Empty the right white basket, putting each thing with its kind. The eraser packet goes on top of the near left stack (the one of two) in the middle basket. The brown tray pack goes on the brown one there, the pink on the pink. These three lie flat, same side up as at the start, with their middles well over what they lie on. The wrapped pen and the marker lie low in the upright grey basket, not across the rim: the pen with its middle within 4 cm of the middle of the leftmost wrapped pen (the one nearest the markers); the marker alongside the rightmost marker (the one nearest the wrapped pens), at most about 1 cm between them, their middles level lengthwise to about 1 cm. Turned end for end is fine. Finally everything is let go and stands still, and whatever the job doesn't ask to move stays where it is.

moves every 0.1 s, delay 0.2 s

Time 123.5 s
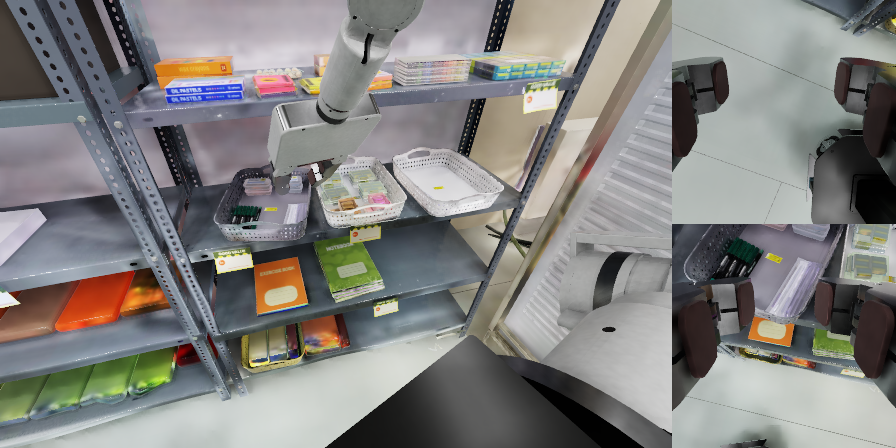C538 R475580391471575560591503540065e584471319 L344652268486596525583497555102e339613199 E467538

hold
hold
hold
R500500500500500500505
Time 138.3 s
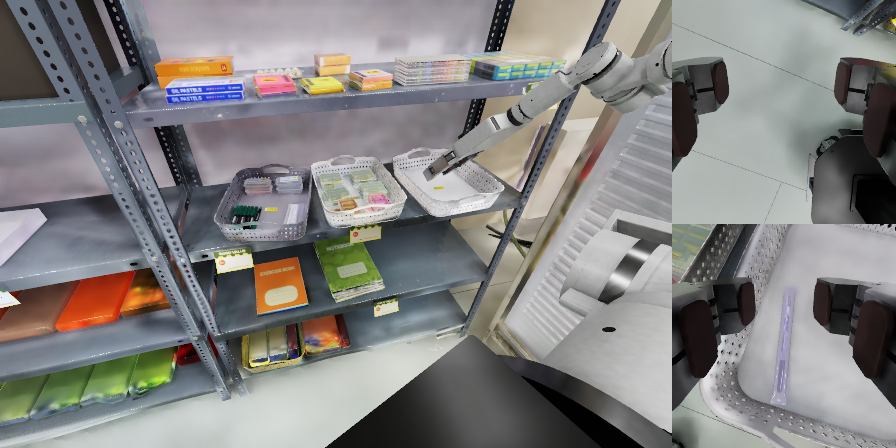C538 R576609455466578553586503551060e636494322 L344652268487596525583497555102e339613199 E467538

R500500500500500500505
R500500500500500500505
hold
hold
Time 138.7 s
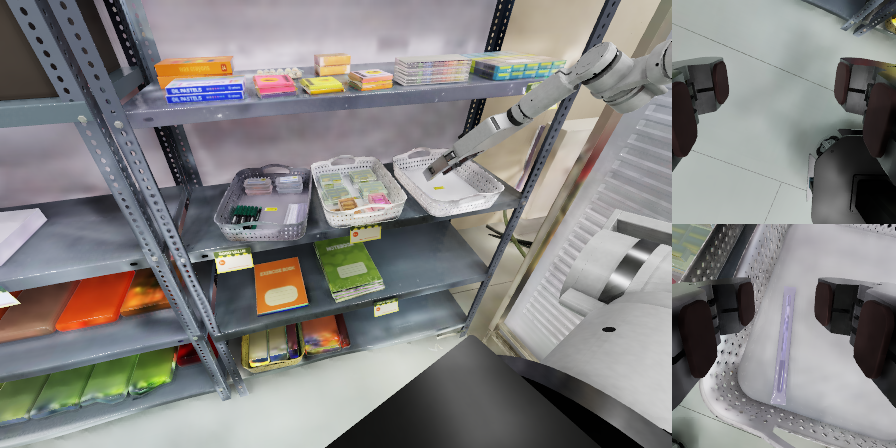C538 R576609455466578553586503551065e636494322 L344652268487596525583497555102e339613199 E467538

hold
hold
R500500500500500500505
R500500500500500500506
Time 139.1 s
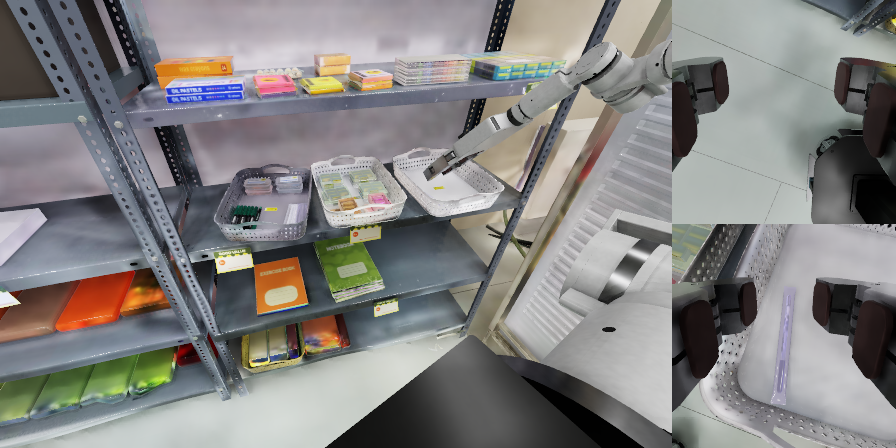C538 R576609455466578553586503551060e636494322 L344652268487596525583497555102e339613199 E467538

hold
hold
hold
hold
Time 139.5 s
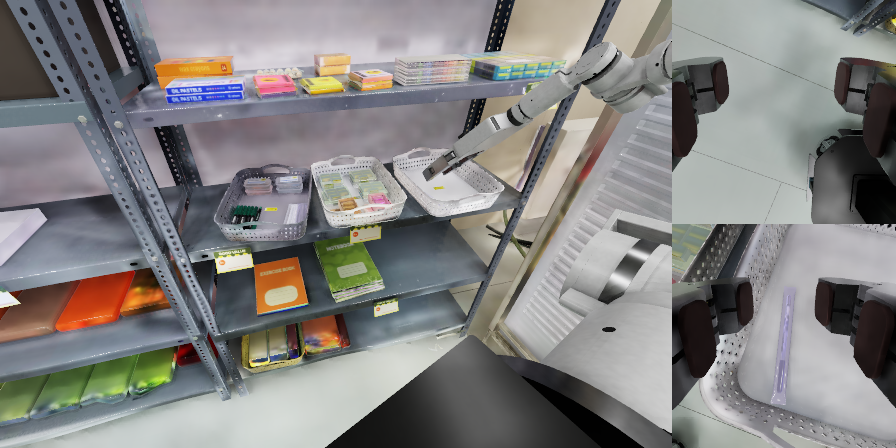C538 R576609455466578553586503551064e636494322 L344652268487596525583497555102e339613199 E467538

hold
R500500500500500500505
R500500500500500500506
hold
